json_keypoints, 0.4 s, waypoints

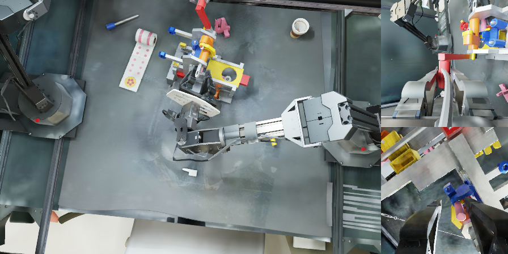R 113 15 145, 97 -9 -23, 20 84 51, 30. L 234 27 283, -46 -79 -41, 8 42 -90, 14. Camera -196 22 919, 19 1 -98, 9 -100 1
{"right": {"points": [-3.5, 25.2, 173.1, 107.7, -6.2, 132.3, 117.7, 35.7, 158.0]}, "left": {"points": [289.2, 122.2, 331.4, 235.4, 34.7, 267.1, 232.6, 20.3, 298.0]}}

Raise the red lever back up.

{"right": {"points": [-3.6, 25.3, 172.9, 107.6, -6.2, 131.9, 117.6, 35.9, 157.7]}, "left": {"points": [290.0, 132.4, 325.6, 235.9, 39.9, 270.7, 234.5, 32.0, 289.1]}}
